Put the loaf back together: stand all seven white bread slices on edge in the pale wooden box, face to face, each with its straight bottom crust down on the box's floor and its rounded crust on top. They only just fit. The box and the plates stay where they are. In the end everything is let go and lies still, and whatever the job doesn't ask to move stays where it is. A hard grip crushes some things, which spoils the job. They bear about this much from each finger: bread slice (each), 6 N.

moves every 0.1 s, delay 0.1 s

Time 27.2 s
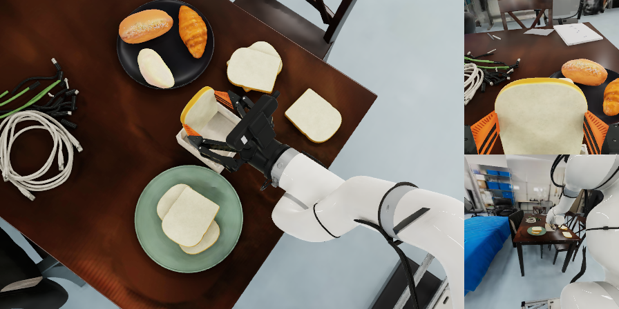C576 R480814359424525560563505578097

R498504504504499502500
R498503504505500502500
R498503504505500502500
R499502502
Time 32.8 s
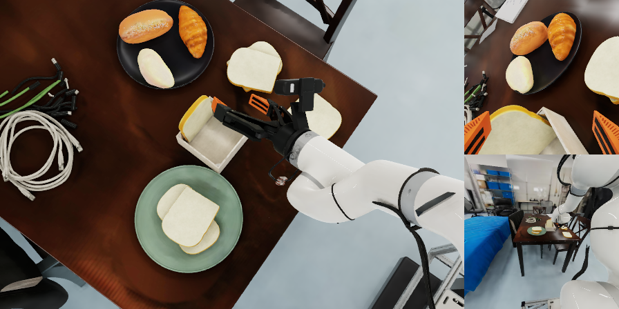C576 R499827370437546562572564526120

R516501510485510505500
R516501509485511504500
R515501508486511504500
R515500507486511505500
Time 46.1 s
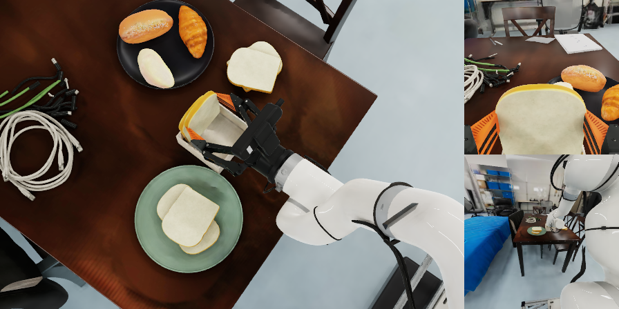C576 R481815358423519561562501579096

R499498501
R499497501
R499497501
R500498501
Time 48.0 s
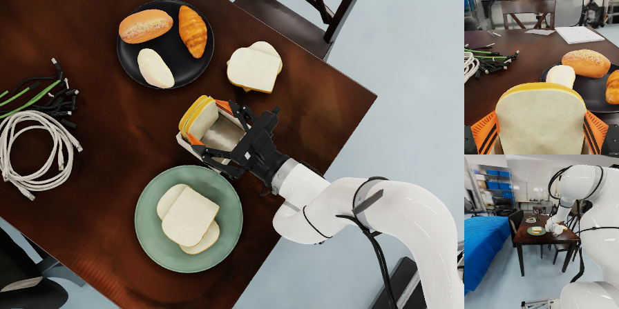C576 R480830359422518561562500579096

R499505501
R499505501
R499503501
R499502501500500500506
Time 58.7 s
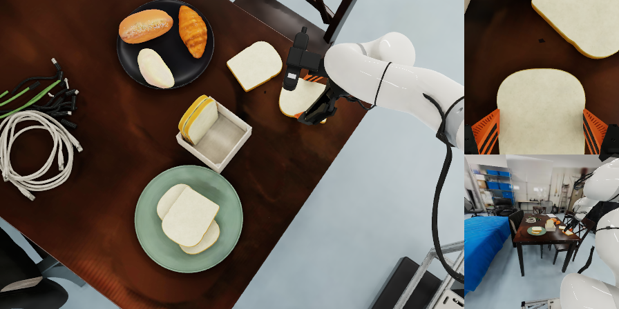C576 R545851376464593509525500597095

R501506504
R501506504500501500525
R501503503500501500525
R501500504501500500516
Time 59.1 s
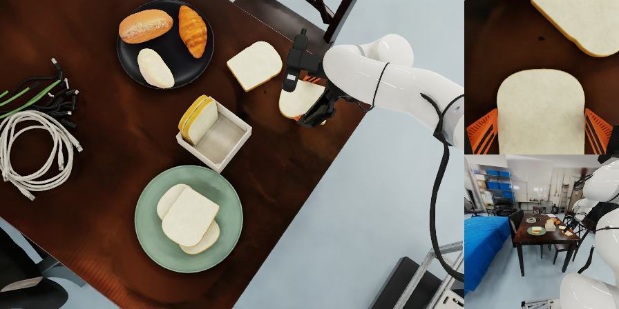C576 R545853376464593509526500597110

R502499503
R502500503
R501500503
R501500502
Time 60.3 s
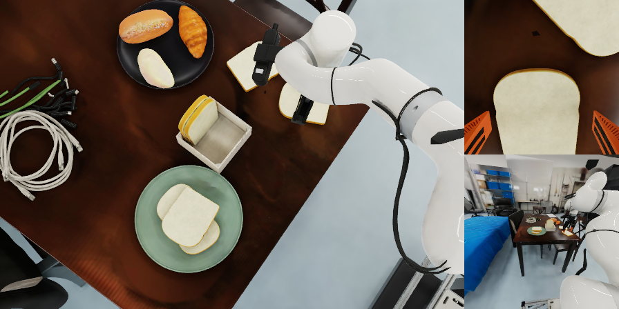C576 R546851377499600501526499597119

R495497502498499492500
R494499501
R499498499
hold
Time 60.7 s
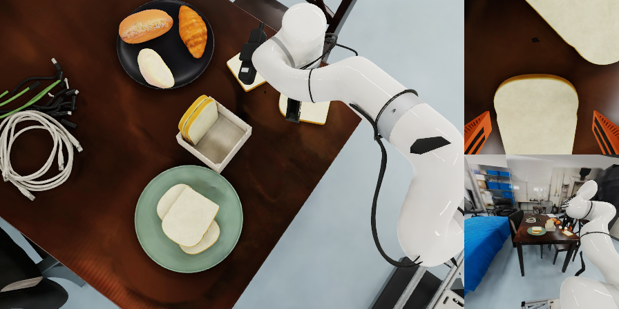C576 R544850378509600499525499597119

hold
R501500498
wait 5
R499507497500499500494
R499514495500499500494
R498514498500499500495
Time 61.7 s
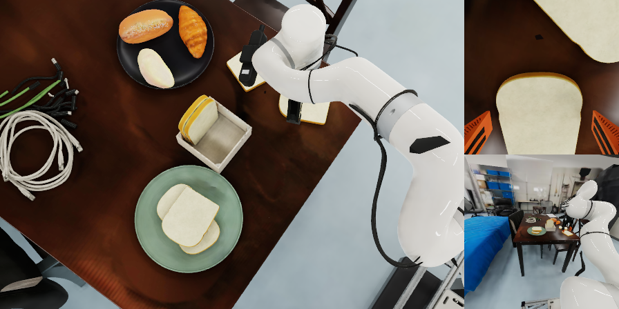C576 R544852376509600498525500597116

R498509501
R498505502501499501481
R498502502501499501482
R498500502501500500488
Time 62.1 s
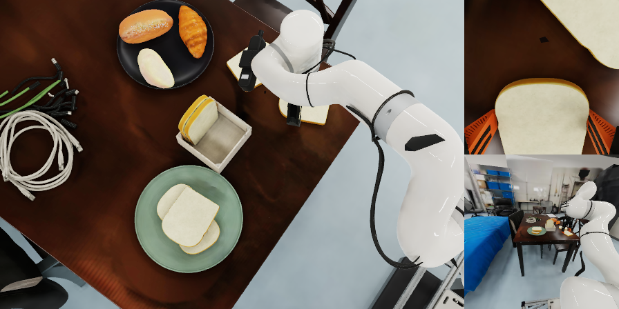C576 R545855375510600497524500597103

R498500503
R498501502
hold
hold
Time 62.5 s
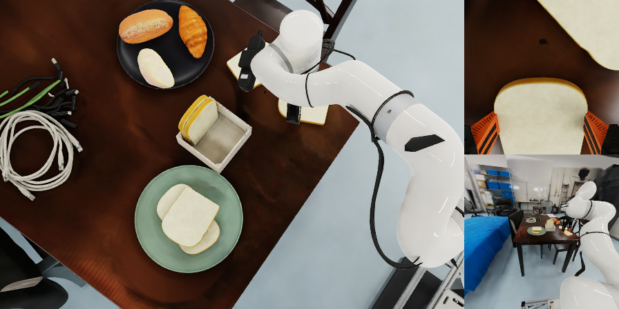C576 R544855376509600498524500597097

R500494501
R500488501
R500476500
R500467500
R499477501
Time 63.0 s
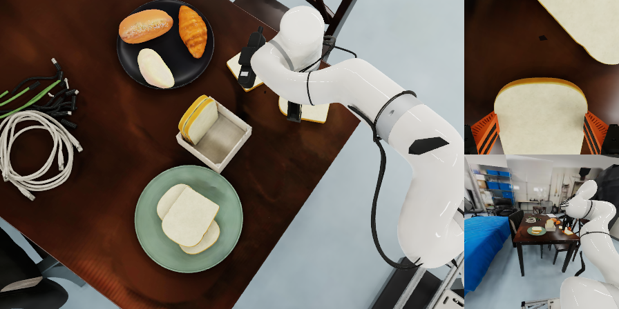C576 R544849376510600498524500597097

R499491501
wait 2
R501500498
R501500498
hold
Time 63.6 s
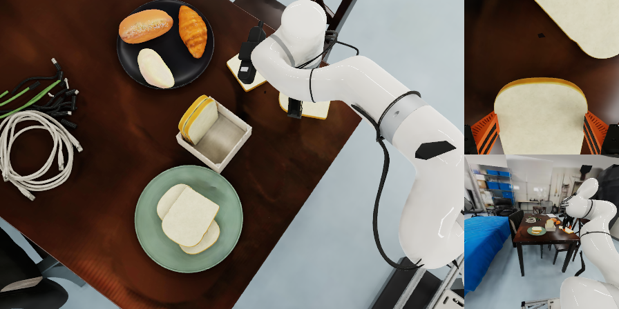C576 R544845376509600499524499597097

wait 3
R491493502503502504500
R482486504506503507500
R471478507510504510500
R466476507512505512500
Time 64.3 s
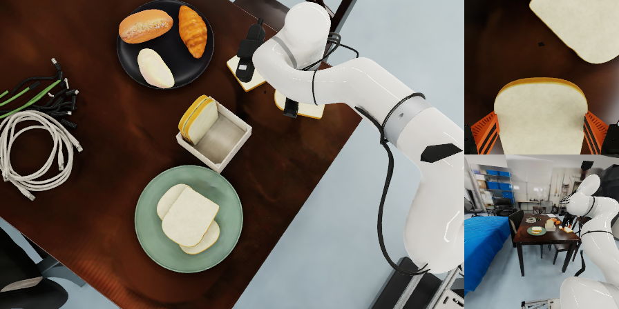C576 R539841377503600504527496596096

R467476505512505513500
R469478504512505513500
R471481502512505514500
R472482499511505514500
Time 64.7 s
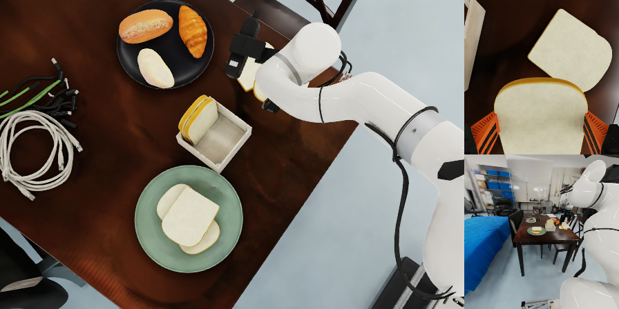C576 R523830380483596524538484591096

R476484497511504514500
R475485496511504514500
R478485492510504514500
R479484490511503515500
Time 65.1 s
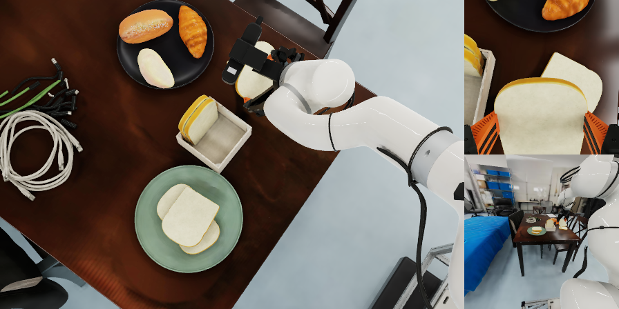C576 R514824379468587538546479586096

R480484487510503516500
R481485484509502515500
R481487483509502516500
R480489481508501516500
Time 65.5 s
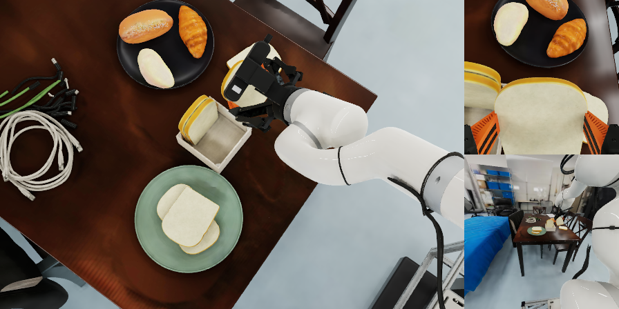C576 R505817374451571551555479581096

R481494478507500516500
R479494478507500517500
R480499476506500517500
R481501477505499516500
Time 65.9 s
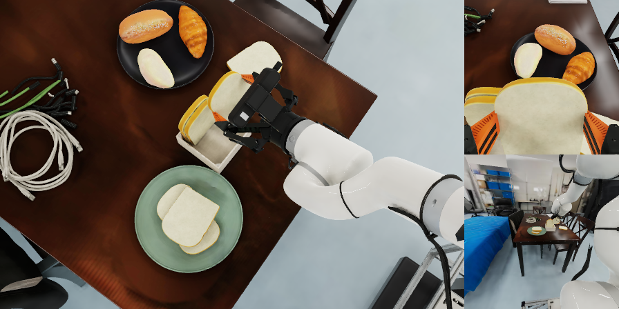C576 R496813365437551558560485578096

R488503485503499510500
R490504489502499508500
R488502490503500510500
R490506489503499509500
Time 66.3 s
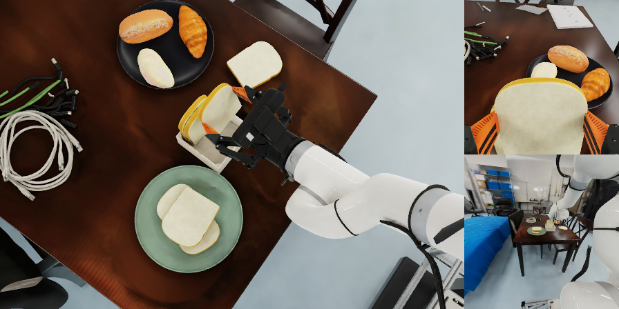C576 R490813359429537560562491578096

R492505491502499507500
R493504495502500507500
R493503498502500507500
R495505499501500506500
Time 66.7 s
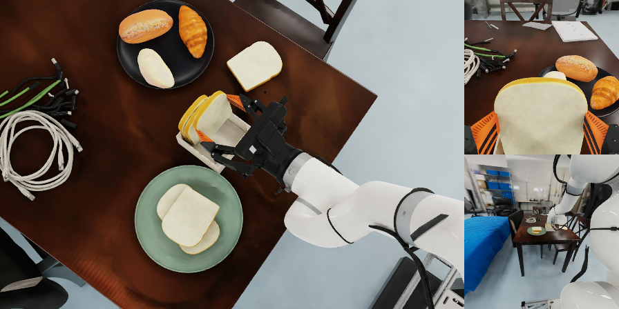C576 R487814356425527560562496579096

R496503500501499505500
R495503499502499505500
R496502501502500505500
R497503500501500505500
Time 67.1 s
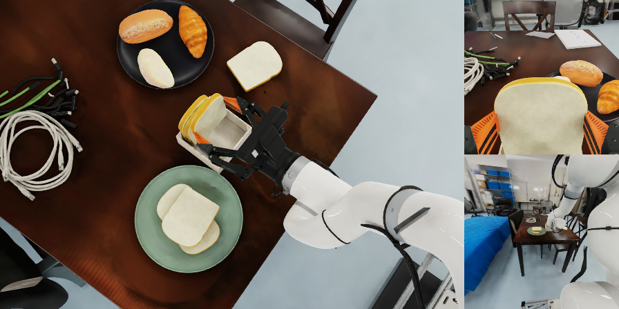C576 R485816356423521560561498579096

R498501500501500504500
hold
hold
R499497500
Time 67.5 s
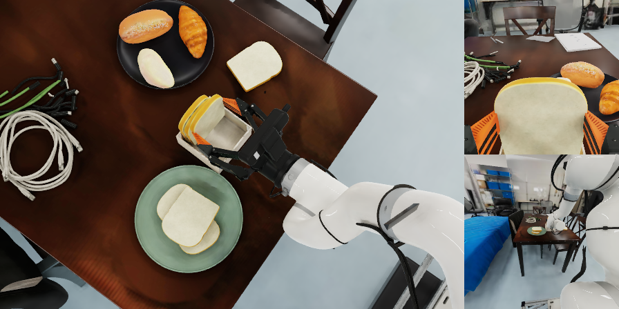C576 R484817356422518560561500579096

R499497500
hold
hold
hold
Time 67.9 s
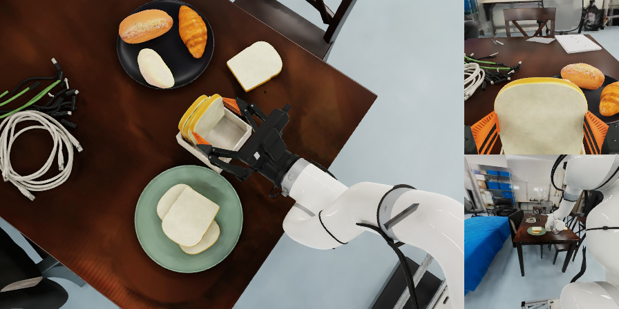C576 R484817356422517560561500579096

hold
R500514500
R499525501
R500529500
R499521501
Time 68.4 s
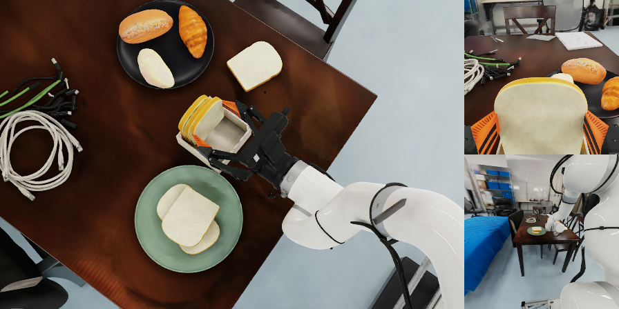C576 R484823356422517560561500579096

R499517502
R499514502
R499511502
R499508502
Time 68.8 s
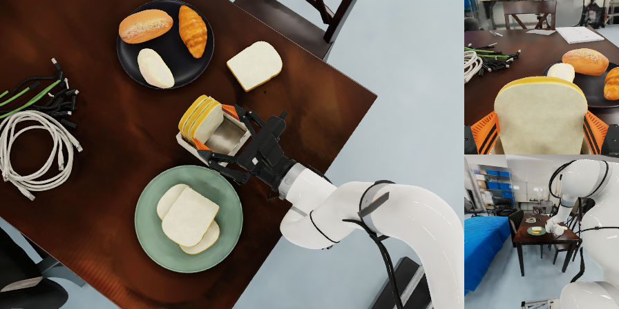C576 R484830356422517560561500579096

R500506502
R500505501
R500504502
R499504502
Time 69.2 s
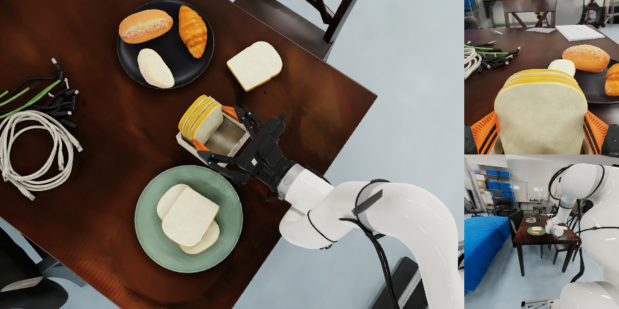C576 R483832356422517560561500579096

R499504502
R499503502
R500502502500500500506
R500501501500500500506
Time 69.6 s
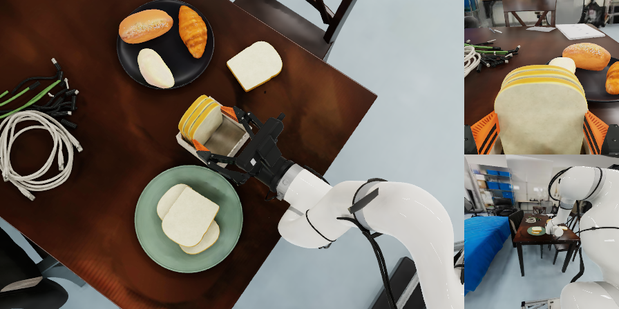C576 R483834356422517560561500579097

R500500501500500500522
R500499501500500500519
R500499501500500500512
hold
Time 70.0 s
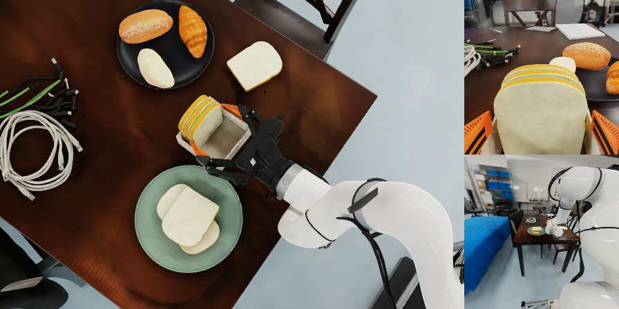C576 R483834357422517560561500579118

hold
hold
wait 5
R506498496500500499523
R511496492500500499523
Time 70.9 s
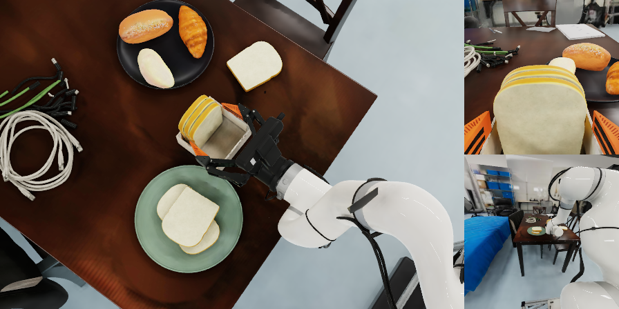C576 R483833357422517560561500579123

R505483496498501498515
R495471503495501496500
R483455512497500498500
R476448519
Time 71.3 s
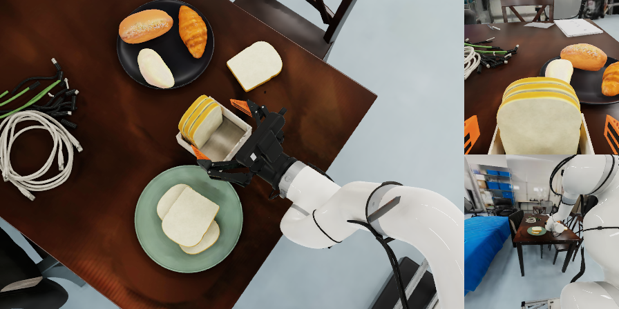C576 R483826357423523560562501579141

R477450524500501499500
R480450528499502499500
R489454536498503497500
R496461543496504495500
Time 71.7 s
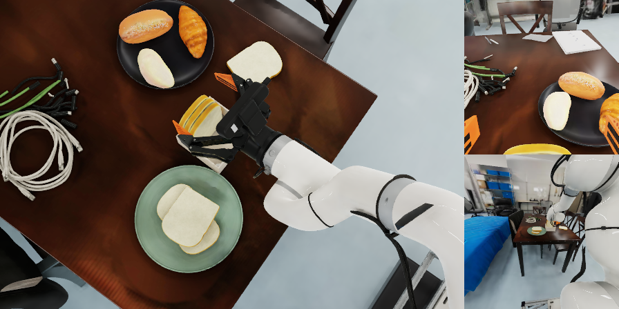C576 R475807367425526561563501578141

R504474541495504494500
R510489537494505493500
R514498535493505493500
R508497522496503496500
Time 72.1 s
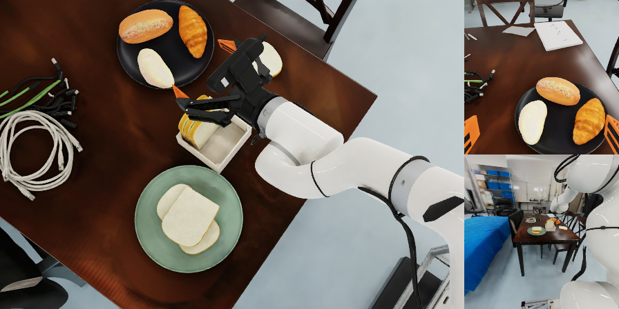C576 R478799383432538563568501573141

R511503521495503495500
R516512524491504491500
R518509527491505492500
R516512521491504492500
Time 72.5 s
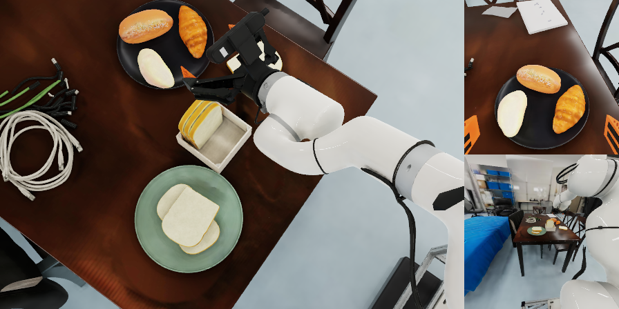C576 R484801392440551562572501569141

R519521518490503491500
R516520515491503493500
R516522511492503493500
R517528507491503492500
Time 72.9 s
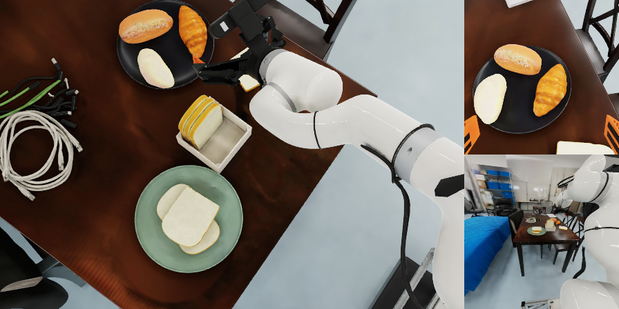C576 R491809399450565557576502565141

R518530507490503492500
R518529505491502492500
R518530503491503493500
R519532501490503492500
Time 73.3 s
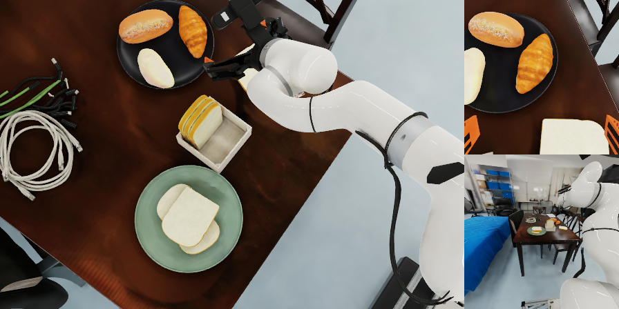C576 R499820401460578549578501562141

R513522500493501495500
R513520500494501495500
R518526497492502493500
R519530497491502493500
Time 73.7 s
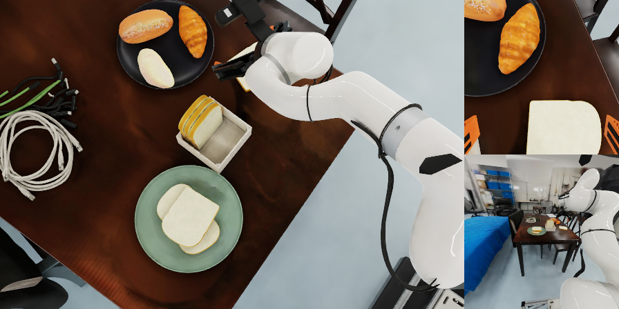C576 R506830401469586541580501560141

R513521498494502495500
R511515499495502496500
R511515497494501496500
R510514499495501497500
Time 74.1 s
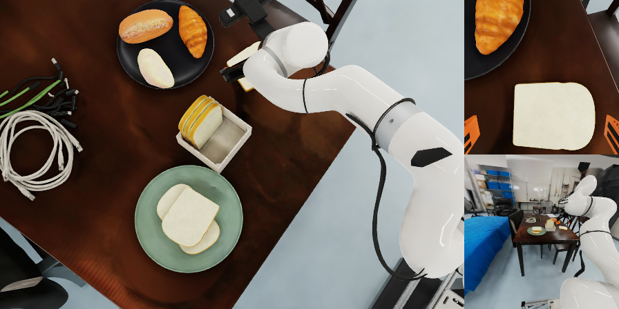C576 R512838400477591533582500558141

R507511499496501497500
R506509498497501498500
R505508499497501498500
R505507499497501498500
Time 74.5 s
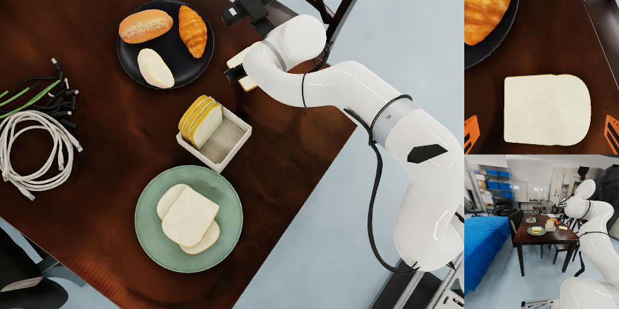C576 R515842400480594529583500556141

R504507499
R504506499498500499500
R504506499
R503506499498501499500
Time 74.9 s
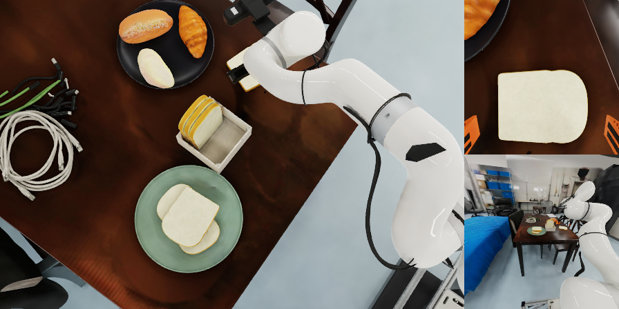C576 R517844400482595527583500556141

R502505498
R501503498
R501502498
R500501499
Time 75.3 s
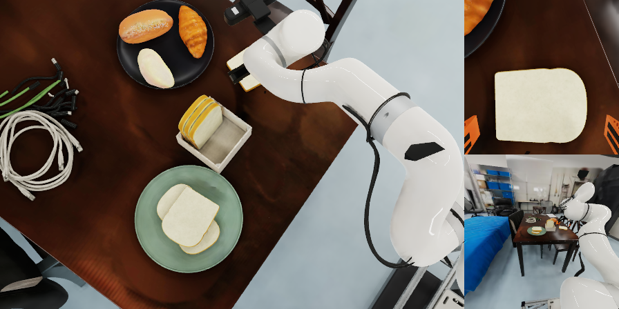C576 R518845400483595526583500555141

hold
R500502499
R501502498
R501502498
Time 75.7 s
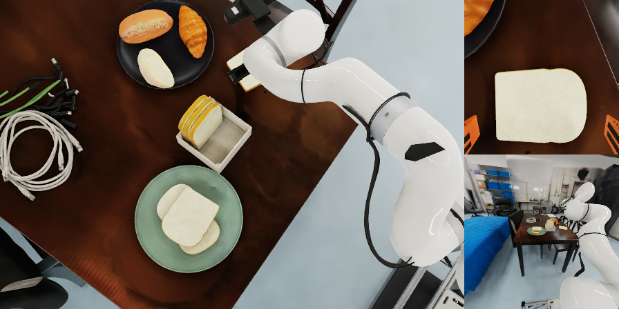C576 R518845400483595526583500555141

hold
hold
hold
R496511504
R493523507
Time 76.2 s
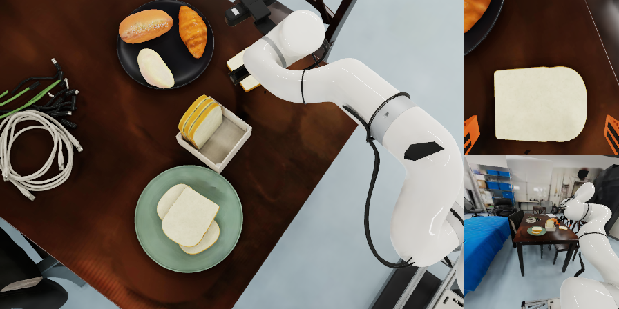C576 R518846400483595525583500555141

R495527506
R496520505
R496511504
R498508502
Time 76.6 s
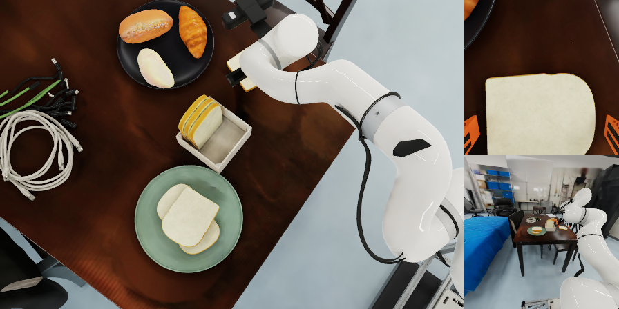C576 R516854401484596525583500555141

R498503502501499500476
R499501501501499500476
R499500501501500500483
R498501501
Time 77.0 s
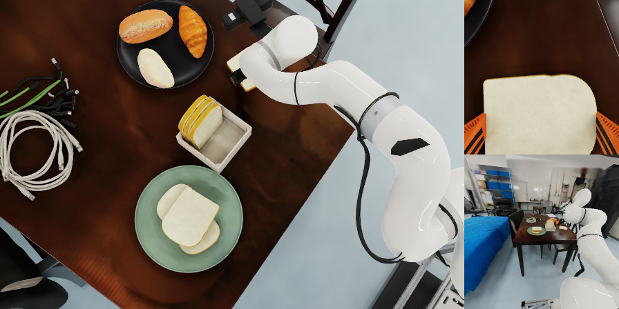C576 R516855401484595525583500555119

R498501501
R498501501
R498501501
R499495500
R499488500
R499475500
R501467499
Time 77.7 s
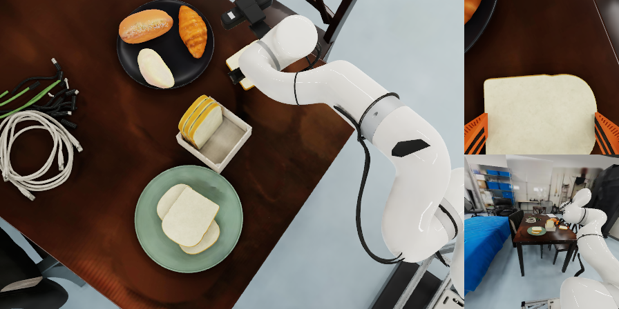C576 R516852402484595526583500555118

R500476500
R500491500
R501500498
R502501498
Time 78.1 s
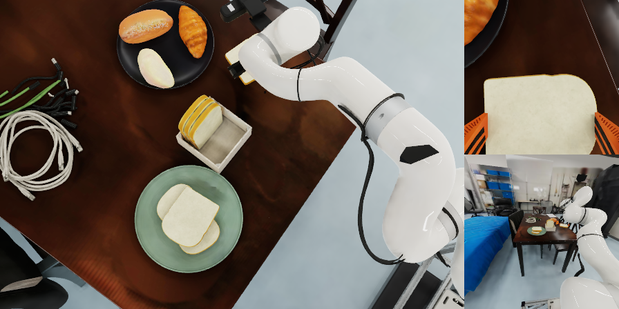C576 R515846402483595526583500555118

R502500498
R502500498
hold
hold
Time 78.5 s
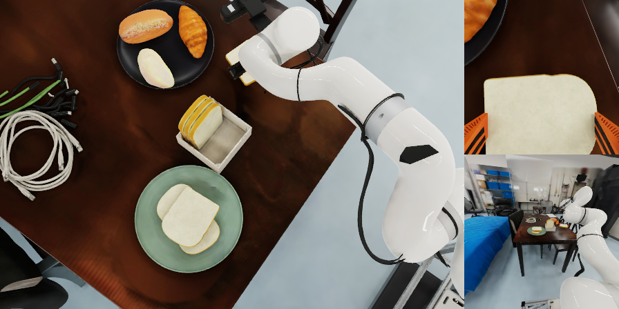C576 R516846402483595526583499555118

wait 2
R508496493499496500500
R515493486498492499500
R522491483498490500500
R524495479498489500500
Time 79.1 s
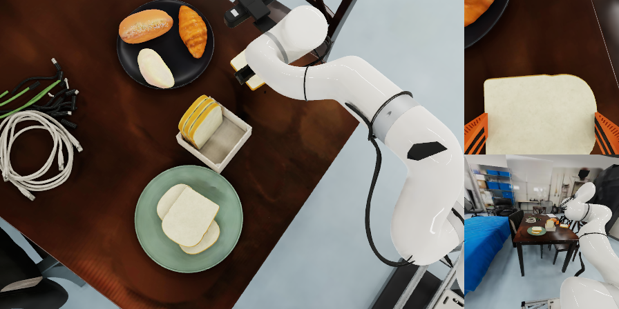C576 R520844397482596522578500563118

R525497480499491500500
R523500479499491500500
R525503477499490500500
R524504479500491500500
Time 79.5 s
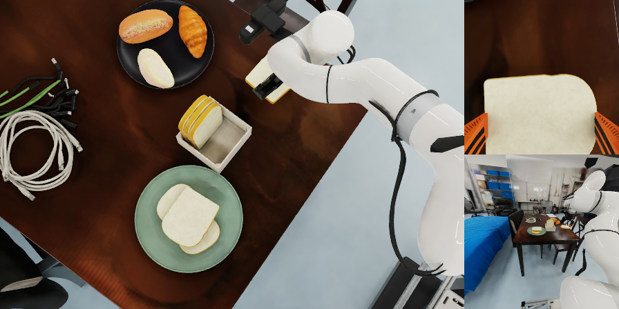C576 R529843388479596517567501574118

R524507478501490500500
R524510476501489501500
R522509479500491501500
R521513481502490501500
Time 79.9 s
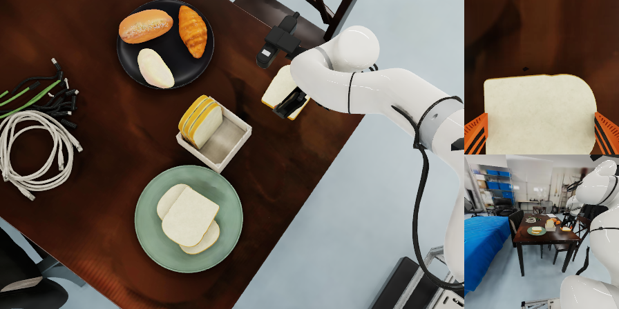C576 R538846378476596513554502584118

R519516481504487502500
R513518487502492501500
R506518497
R501514502
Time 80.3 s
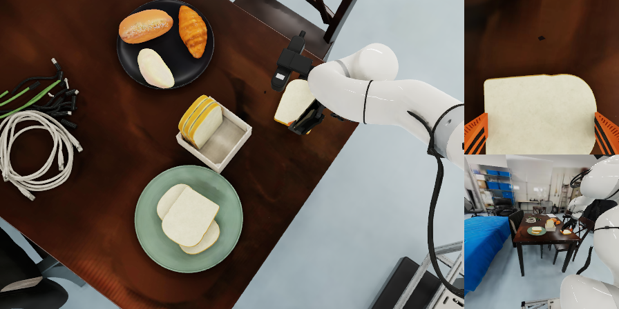C576 R544851372473595512542500591118

R501510502
R501505503501501501524
R501502503501501501524
R501501503501500500516
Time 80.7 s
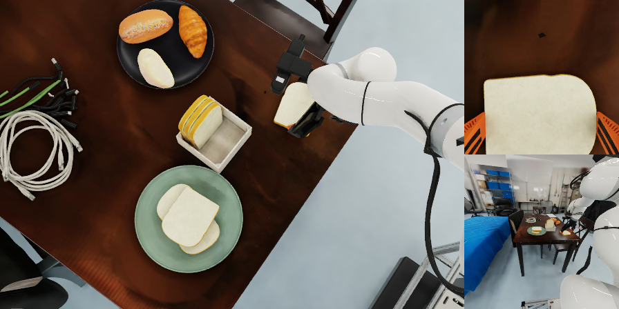C576 R544855372473595512542500591132

R500499504
R500499504
R500500502
hold
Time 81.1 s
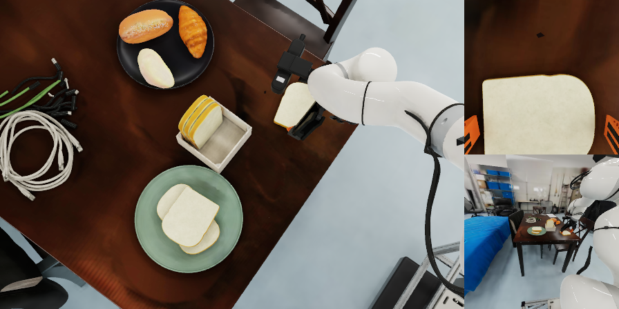C576 R544855372473595513542500591141

R500490501
R500479501
R500482500497508499479
R501492500495516499479
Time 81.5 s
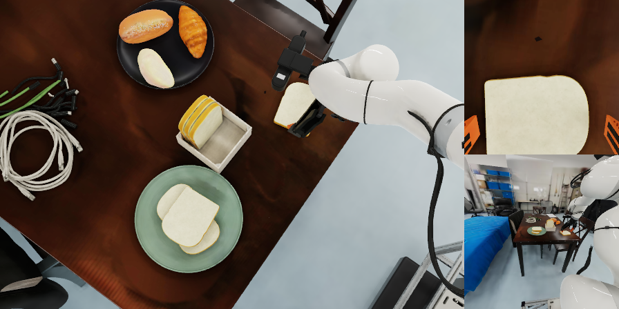C576 R544850373473595514545500589138

R500499498494518498485
R500499497494518498500
R499499498495517498500
R500499499494517498500
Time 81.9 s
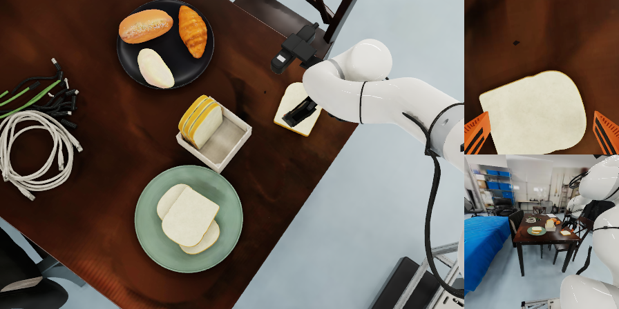C576 R545849374479597514568505574121

R499499498494517498500
R499499499495518497500
R499499498494518497500
R500499499494517498500
